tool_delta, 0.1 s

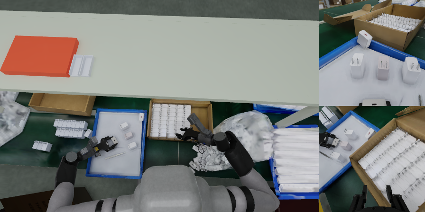R 104 1045 266, -68 66 33, 64 30 71, 38. L -315 1199 247, 71 50 49, 57 0 -82, 47. Camera 1228, -1 93 38, 100 1 0

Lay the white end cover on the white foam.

R500498500500500501501 L499498500500500500514
